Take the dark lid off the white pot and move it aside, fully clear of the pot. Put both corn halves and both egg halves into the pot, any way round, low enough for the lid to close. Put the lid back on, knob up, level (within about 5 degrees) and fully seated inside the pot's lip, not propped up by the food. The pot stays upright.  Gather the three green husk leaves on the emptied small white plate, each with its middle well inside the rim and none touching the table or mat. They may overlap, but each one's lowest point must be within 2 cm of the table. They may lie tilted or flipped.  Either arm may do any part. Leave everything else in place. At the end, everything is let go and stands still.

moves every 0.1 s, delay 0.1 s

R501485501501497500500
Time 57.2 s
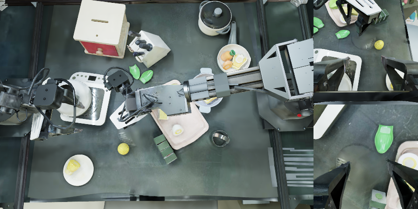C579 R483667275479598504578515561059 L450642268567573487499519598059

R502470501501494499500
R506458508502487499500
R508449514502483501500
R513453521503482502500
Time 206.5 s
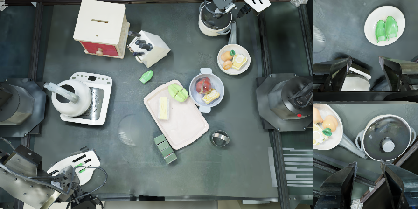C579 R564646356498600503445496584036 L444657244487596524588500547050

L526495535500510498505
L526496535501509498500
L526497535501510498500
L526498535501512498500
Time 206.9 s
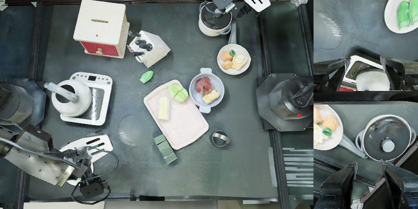C579 R564646356498600503445496584036 L453656256491596526593499536056

L526499535501513498500
L525500535502514499500
L526501534502514499500
L526502535503513499500
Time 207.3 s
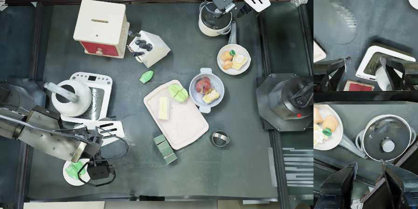C579 R564646356498600503445496584036 L462656268497596528598497519056

L527503534503512499500
L527502534503512499500
L529501533502512499500
L530502533502512499500
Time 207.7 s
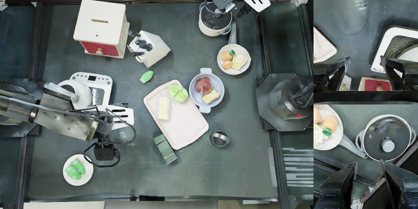C579 R564646356498600503445496584036 L469658280501595531600498503056

L530502534503512499500
L530502533503512499500
L530501533503512499500
L530501533503512499500
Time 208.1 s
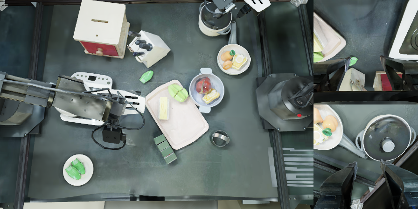C579 R564646356498600503445496584036 L478660291506594533599498488056

L521499522502507499500
L519500520502506499500
L519501518502507499500
L519502520503507499500
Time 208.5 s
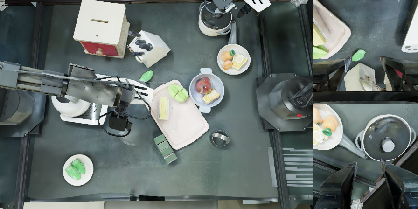C579 R564646356498600503445496584036 L484661299508593535597499478056

L515500516502505499500
L513501511502505499500
L511501510502506499500
L510502509502506499500
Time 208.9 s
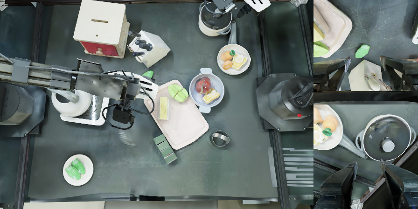C579 R564646356498600503445496584036 L488663304510593536596501471056

L509502509502505499500
L508502508502505499500
L508502507501505499500
L507502508501505499500
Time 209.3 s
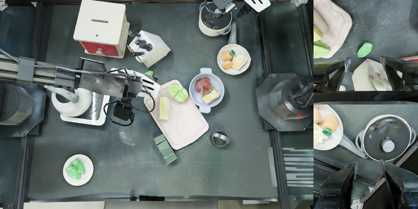C579 R564646356498600503445496584036 L490665306513592537594501465056

L505502507502504500500
L503500506
L502499503
L502499502
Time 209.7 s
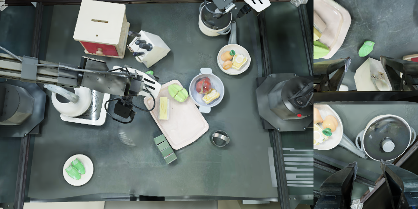C579 R564646356498600503445496584036 L492666308514591538592501462056

L502499502
L502498502
L502497502
L502497502
L502497502
L502497502
L502497502
L502497502
L502497502
L502497502
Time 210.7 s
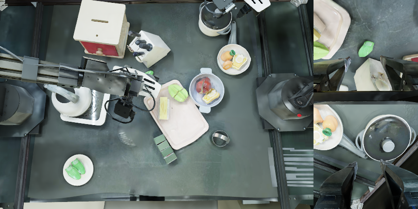C579 R564646356498600503445496584036 L491666308514591538592502462056

L502497501
L502497501
L503497501
L503509504499500498500
L505520506
L503525508
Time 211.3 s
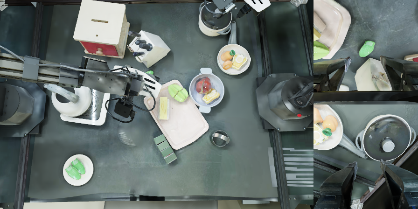C579 R564646356498600503445496584036 L492668309515591538592501461056

L501526506
L499520505
L499517504
L499510503500499500460
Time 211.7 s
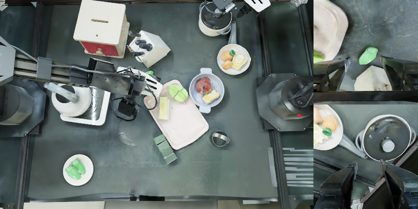C579 R564646356498600503445496584036 L494675311516591537592500460056

L498506501500499500460
L497503501500499500474
L497503500500499501486
L497503500500499501486
